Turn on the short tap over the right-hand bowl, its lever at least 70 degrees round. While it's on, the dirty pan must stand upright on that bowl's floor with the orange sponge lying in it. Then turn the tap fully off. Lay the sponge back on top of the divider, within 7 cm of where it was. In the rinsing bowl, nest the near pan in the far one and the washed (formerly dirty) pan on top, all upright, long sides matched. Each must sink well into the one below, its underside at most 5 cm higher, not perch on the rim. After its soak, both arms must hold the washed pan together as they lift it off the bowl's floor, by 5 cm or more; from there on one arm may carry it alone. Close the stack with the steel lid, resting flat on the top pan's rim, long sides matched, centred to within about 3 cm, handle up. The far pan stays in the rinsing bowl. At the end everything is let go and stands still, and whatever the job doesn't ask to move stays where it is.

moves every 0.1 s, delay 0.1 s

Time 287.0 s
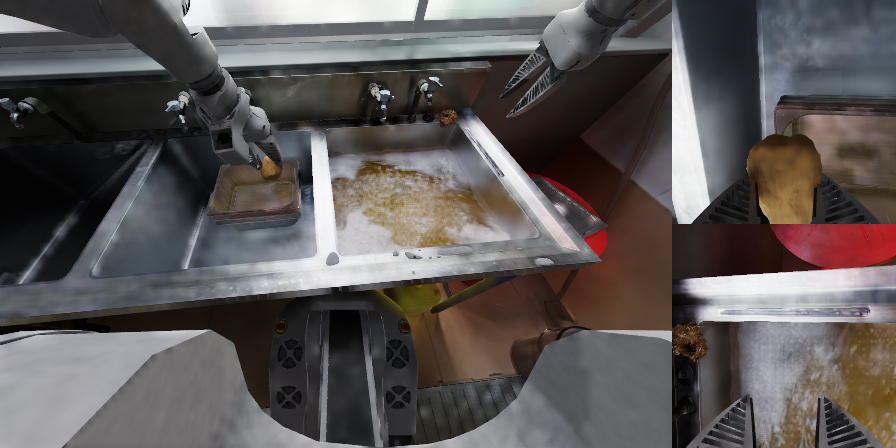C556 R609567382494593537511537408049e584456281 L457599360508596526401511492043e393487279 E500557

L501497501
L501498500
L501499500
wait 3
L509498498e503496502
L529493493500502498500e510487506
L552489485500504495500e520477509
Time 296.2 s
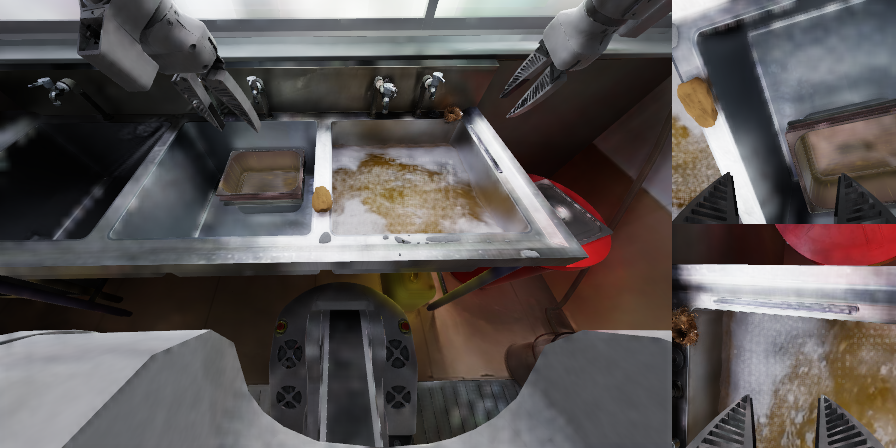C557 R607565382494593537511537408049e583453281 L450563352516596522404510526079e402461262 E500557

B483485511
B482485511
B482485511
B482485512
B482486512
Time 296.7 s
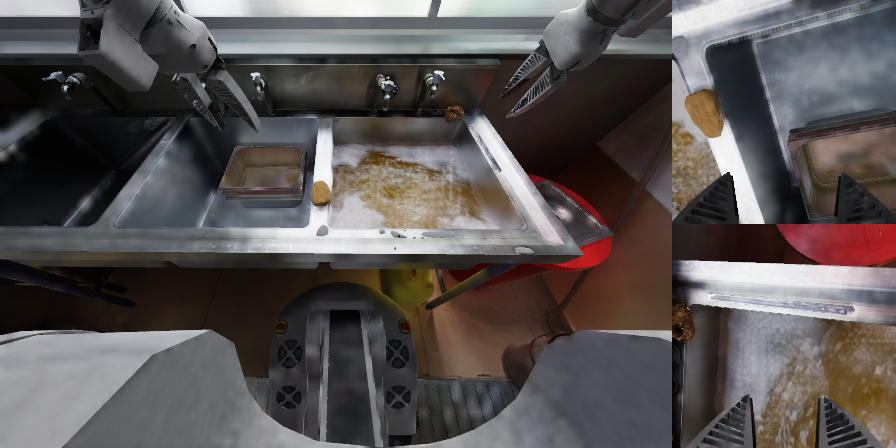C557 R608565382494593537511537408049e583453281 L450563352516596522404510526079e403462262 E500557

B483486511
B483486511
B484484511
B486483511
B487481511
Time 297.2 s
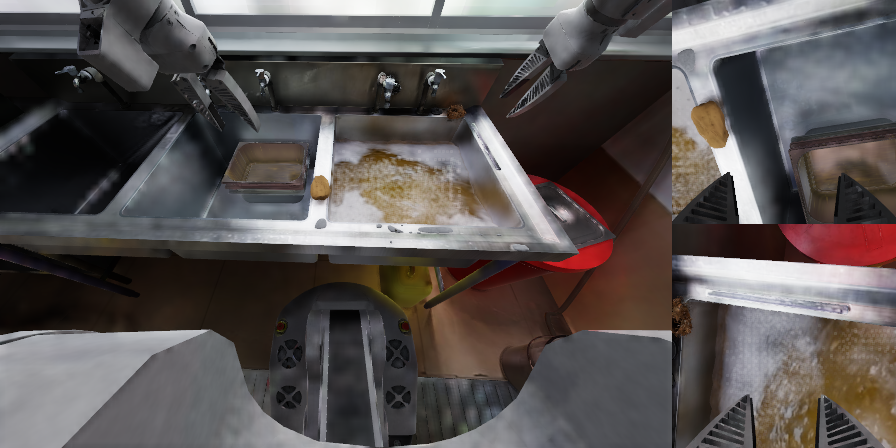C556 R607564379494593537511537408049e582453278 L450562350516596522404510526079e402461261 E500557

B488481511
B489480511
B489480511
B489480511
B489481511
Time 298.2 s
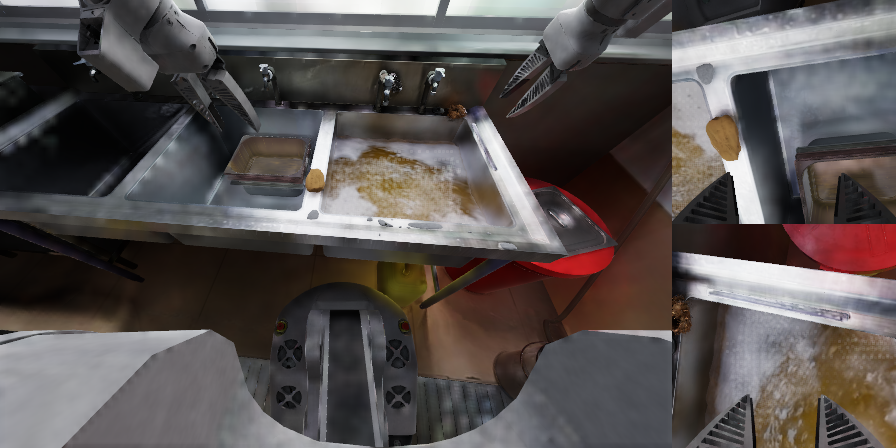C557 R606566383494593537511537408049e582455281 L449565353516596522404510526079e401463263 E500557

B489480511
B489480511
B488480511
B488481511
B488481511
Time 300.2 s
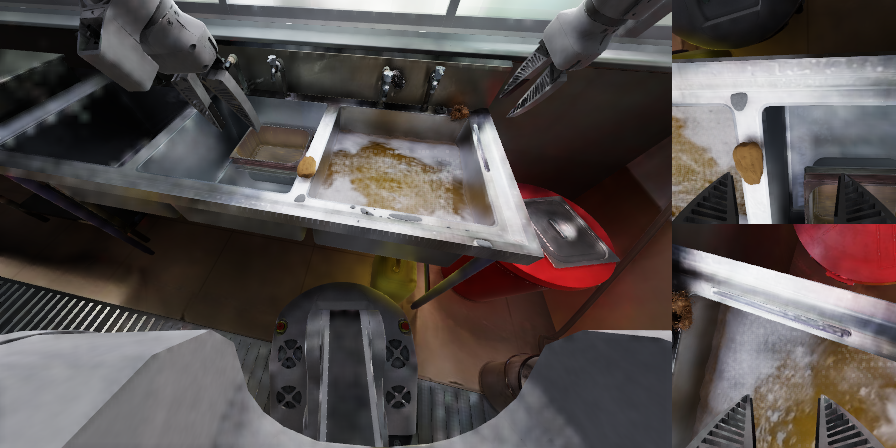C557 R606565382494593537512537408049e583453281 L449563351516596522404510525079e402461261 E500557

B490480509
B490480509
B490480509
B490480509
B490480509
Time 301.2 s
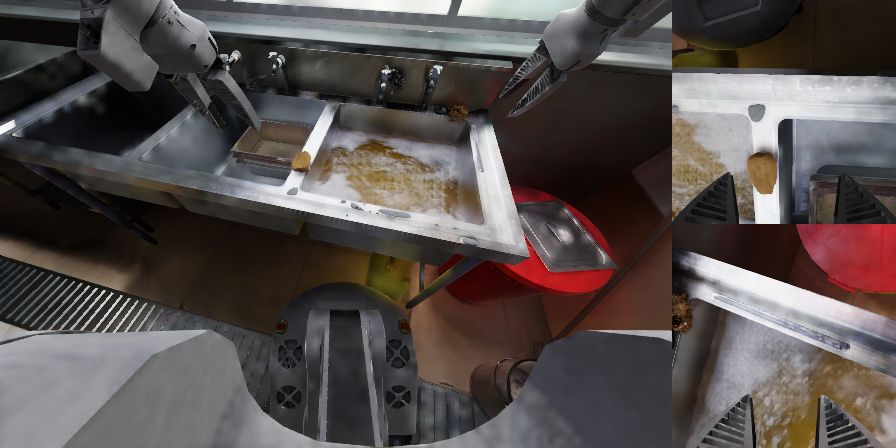C558 R611565382495593537510537408049e585454281 L453563354516596522404510527079e405462265 E500557

B490480509
B490480509
B490480509
B490480509
B490480509
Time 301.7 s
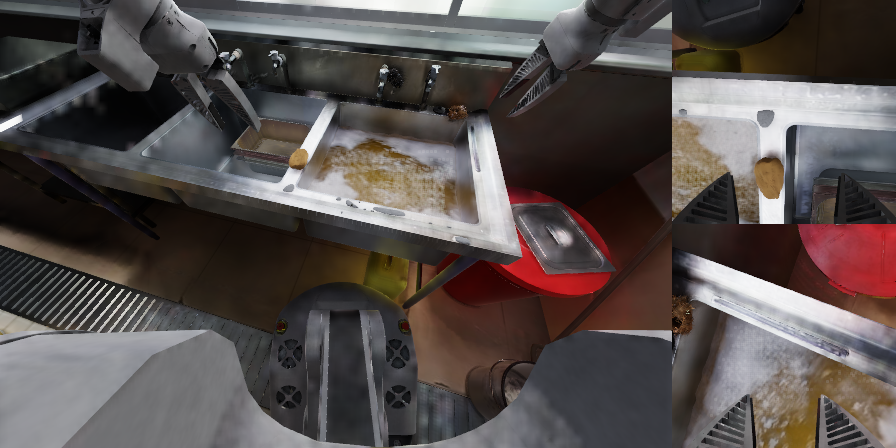C557 R604563386494593537511537408049e580452285 L447561357516596522404510526079e399460267 E500557

B490480509
B490480509
B490481509
B490481509
B490481509
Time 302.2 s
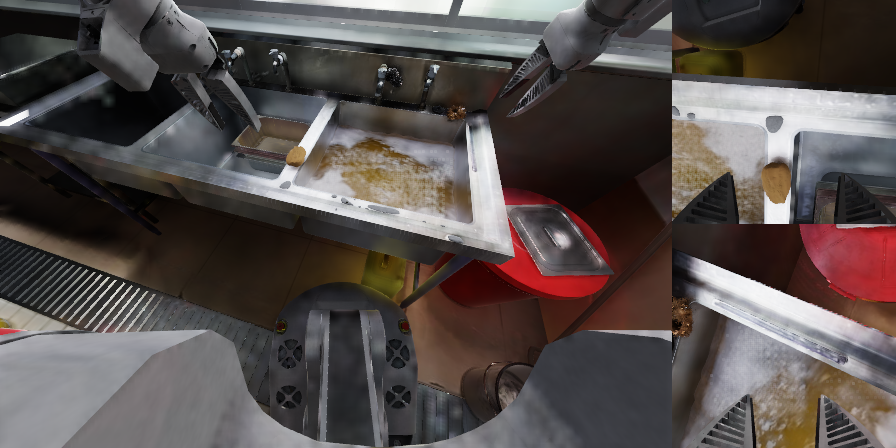C557 R602567383494593537511537408049e577456282 L444566354516596522404510526079e396464264 E500557

B490480509
B490480509
B490480509
B490480509
B490480509
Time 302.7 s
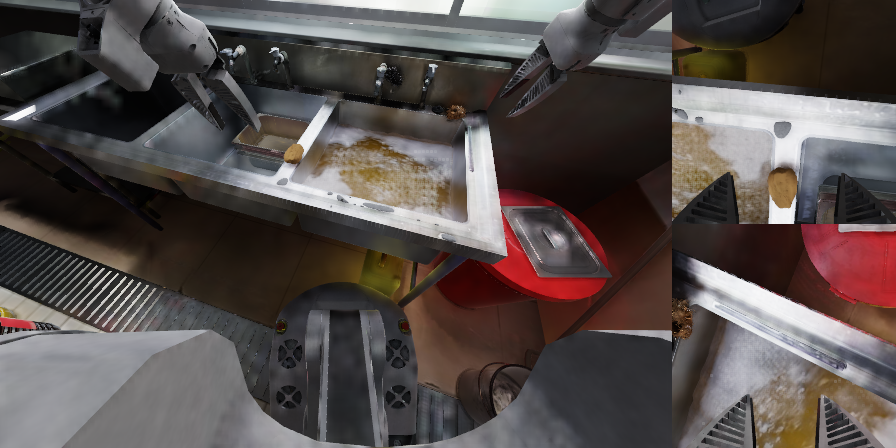C557 R607565382494593537511537408049e582454281 L450564353516596522404510526079e402462263 E500557

B490480509
B490480509
B490480509
B490480508
B490480508
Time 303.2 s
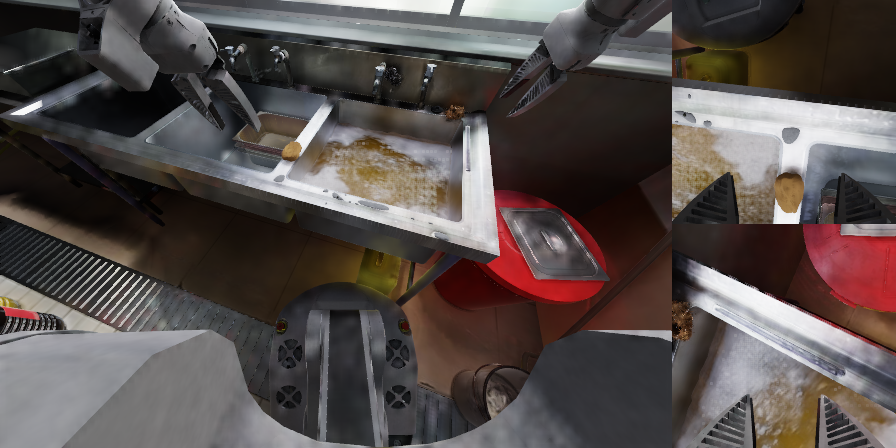C557 R607565383494593537511537408049e582453282 L449563354516596522404510526079e402462264 E500557

B490481509
B490481509
B490481509
B490481509
B490480509
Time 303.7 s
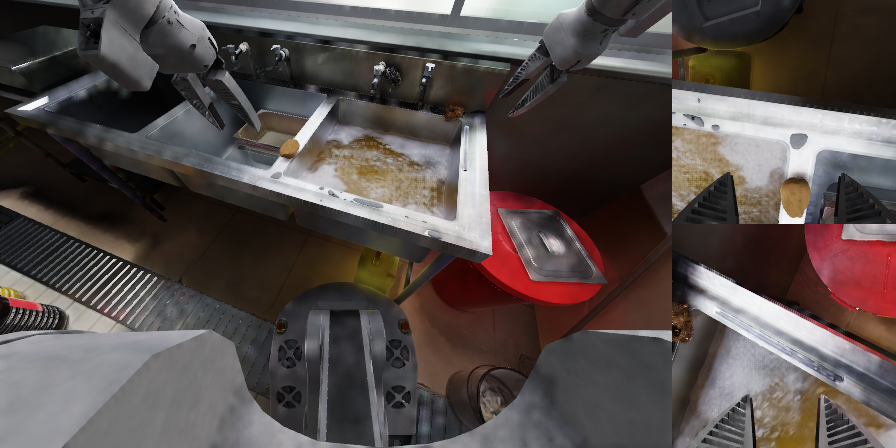C557 R607566382495593537510537408049e582454281 L450564354516596522404510527079e402462265 E500557

B490480509
B490480509
B490480509
B490480509
B489480509
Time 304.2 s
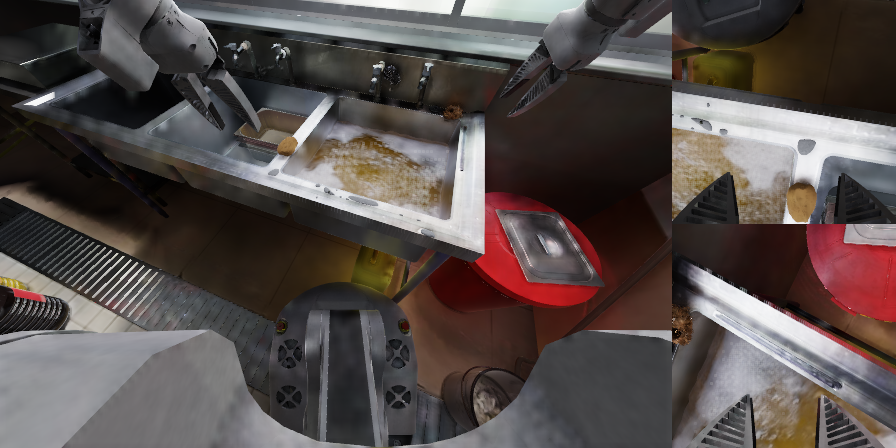C557 R608567381495593537510537408049e583456280 L451565352516596522404510527079e403464263 E500557

B489480509
B489481509
B490481509
B490481509
B490481508
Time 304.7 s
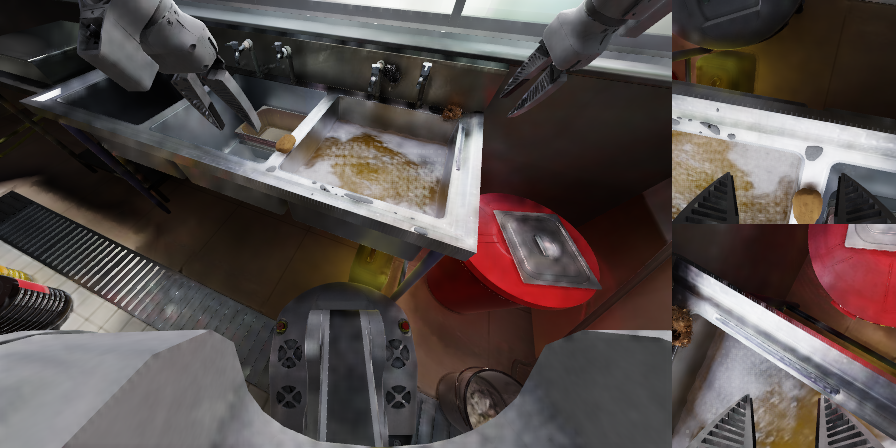C556 R608568380495593537510537408049e582456280 L451566353516596522404510527079e402464264 E500557

B492485506
B494489504
B495494502
hold
hold
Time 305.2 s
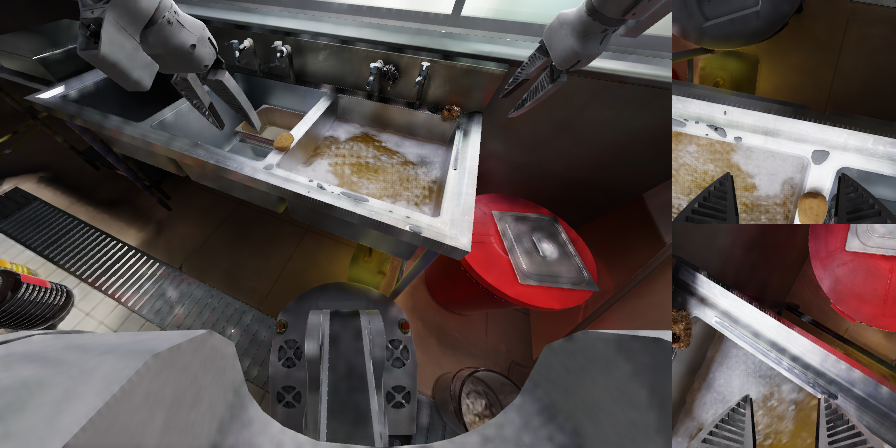C557 R608567381495593537510537408049e584456280 L451565352516596522404510527079e403464263 E500557

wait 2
R504512500501504505500e508504503
R517545497503514515500e525517512
R540584486504528524500e545535521
R568610467504540526500e556549522
R592614444503545520500e556556517
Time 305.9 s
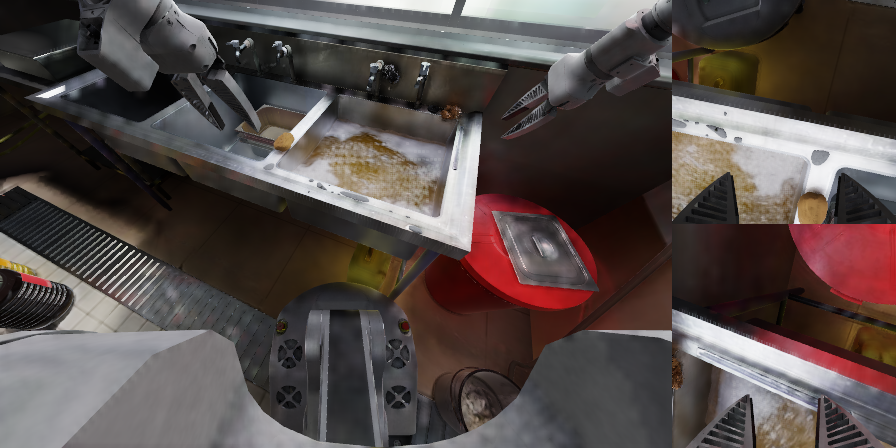C557 R621587379486587547475543413049e594463284 L451565352516596522404510527079e403464263 E500557

R557571455500527510500e533535508
R551556452500523505500e525529503
R552541460502522503500e521525501
R529529468498512502500e512516501
R505509492
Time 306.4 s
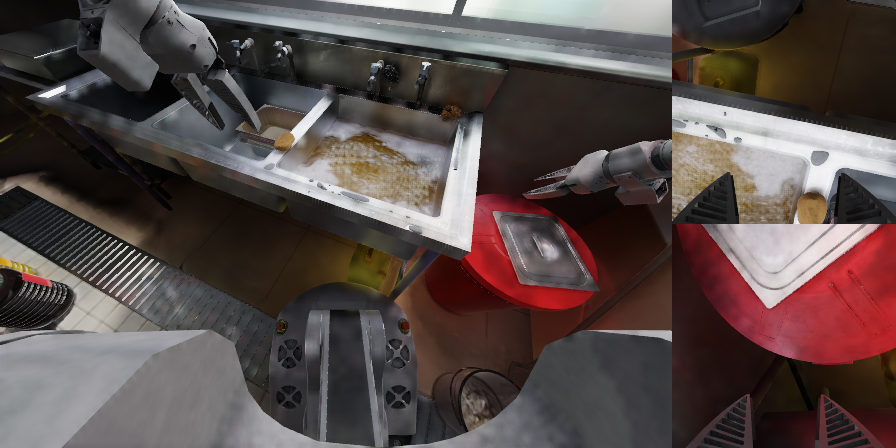C557 R653619356498584554432538438049e610480287 L451565352516596522404510527079e403464263 E500557

hold
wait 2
R503507501501502501500e504506501
R509525502501507503500e513520501
R518548501501514506500e524538498
R533566491501522507500e532553492
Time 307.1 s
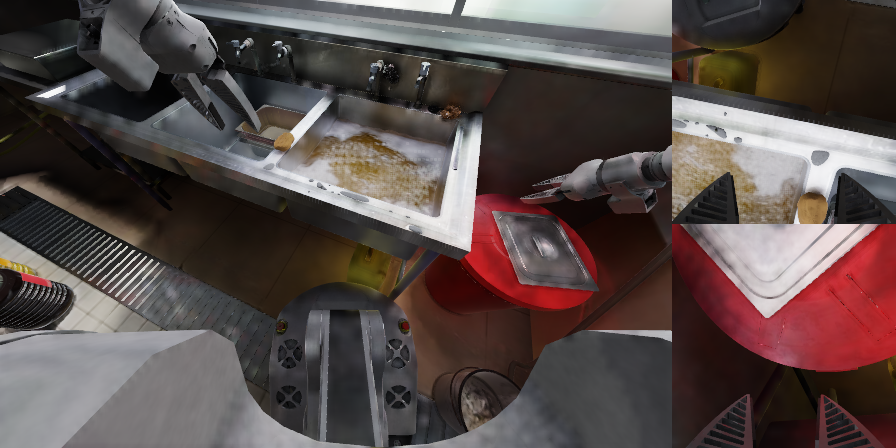C557 R656626357500583556426537444049e615487287 L451565352516596522404510527079e403464263 E500557

R546576477501528508500e535562483
R558576461501533508500e533565474
R567569445500534507500e528560466
R567556436500532505500e521550464
R558540438499527503500e514536467
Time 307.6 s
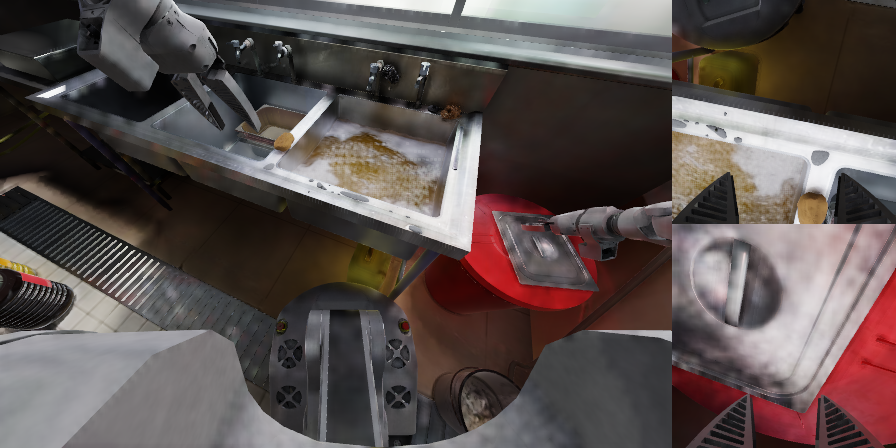C557 R681659345518581556404527491049e629515278 L451565352516596522404510527079e403464263 E500557

R537524454499517502500e508521478
R517510478499507501500e503509490
R503504493
hold
hold
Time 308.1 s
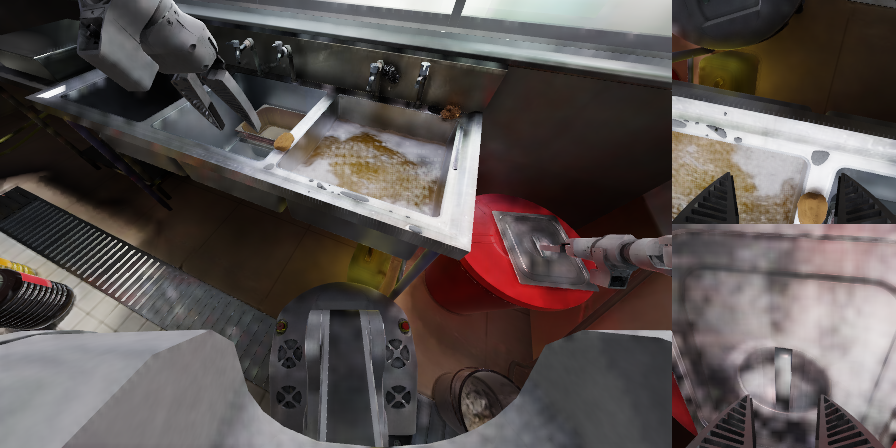C557 R694667331527582550404525511049e633523270 L451565352516596522404510527079e403464263 E500557

hold
R500505502500500500484
R501508504500501500484
R503510502500501499493
R504509501
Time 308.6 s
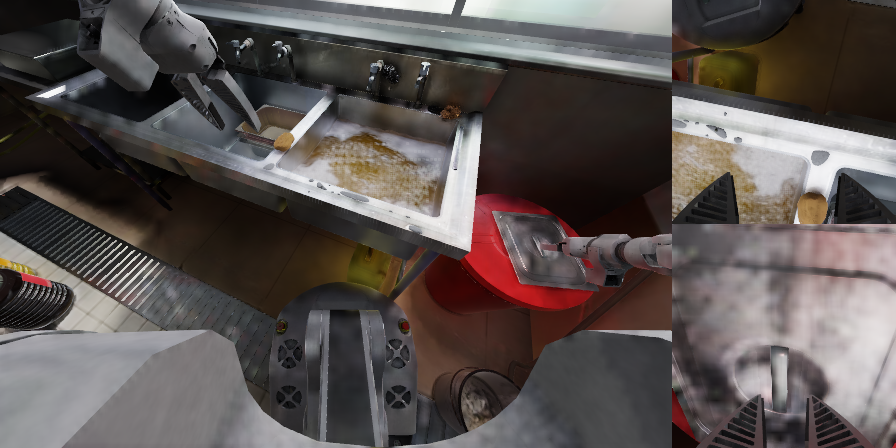C557 R693669333527582551404524511032e632526270 L451565352516596522404510527079e403464263 E500557

R505508500
R504507501
R502507500e497508509
R502507500e496507510
R501506502
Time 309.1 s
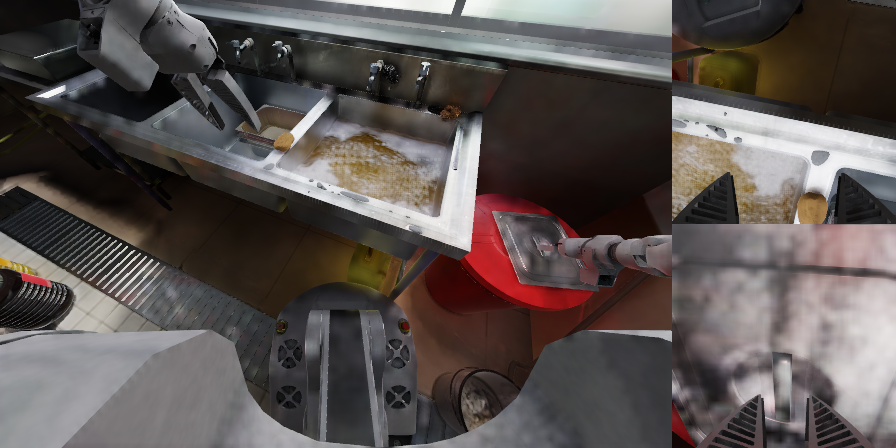C557 R695672334528582551404525513032e632530271 L451565352516596522404510527079e403464263 E500557

R501505503
R501504503
R501504501
R500503501e496504510
R500503501e495504512
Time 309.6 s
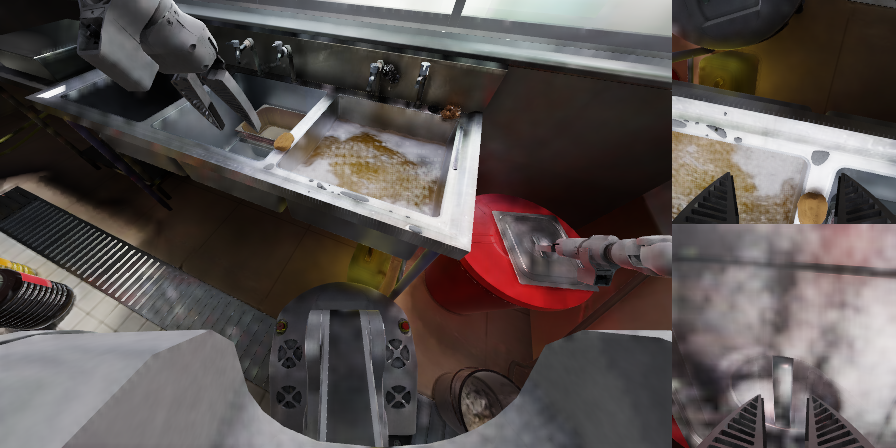C557 R696674335528582551404525512032e631533273 L451565352516596522404510527079e403464263 E500557

R498504502
R500503501
R501502502
R500502503
R500503502
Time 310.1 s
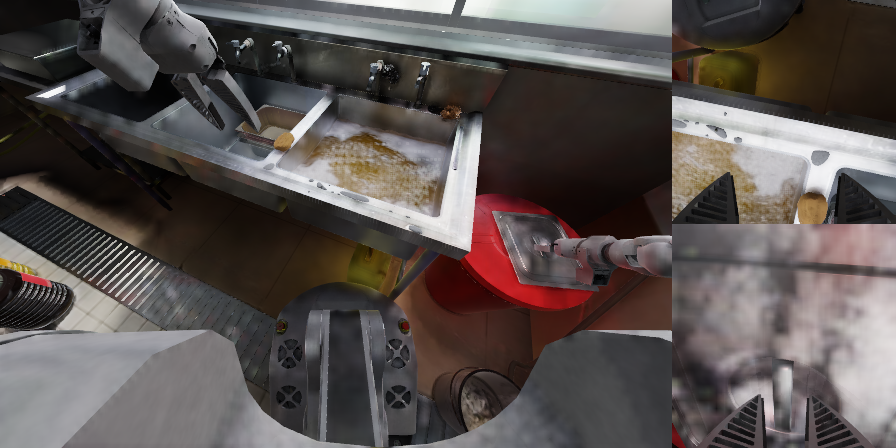C557 R696676335528582551404525512032e630535276 L451565352516596522404510527079e403464263 E500557

R500503502e495505509
R500503501e495505510
R498504502
R501502502
R501502502
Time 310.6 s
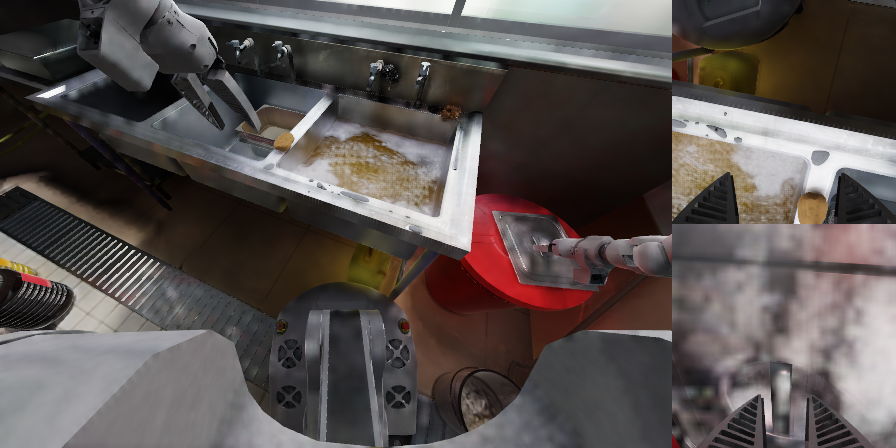C557 R696677336528582550404525512032e628537278 L451565352516596522404510527079e403464263 E500557

R500502501
hold
Re498500505
Re498500505
hold
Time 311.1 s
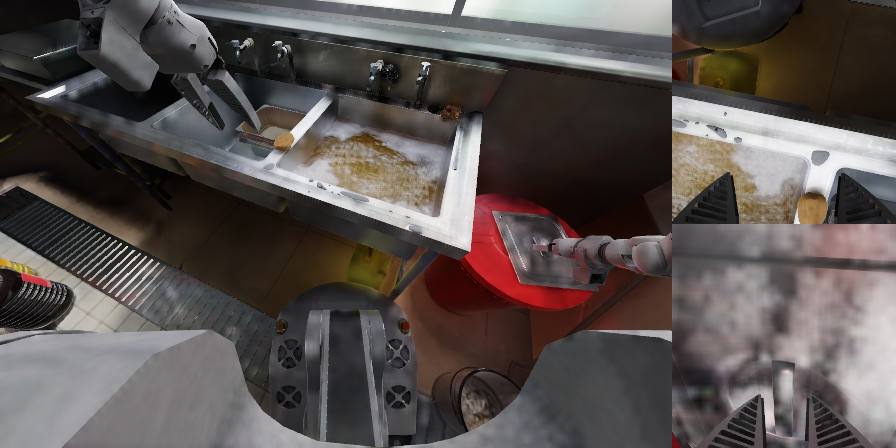C557 R696677336528582551404525512032e628538278 L451565352516596522404510527079e403464263 E500557

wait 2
R500500501
R501501501
R501502501
R501503501
R500503502
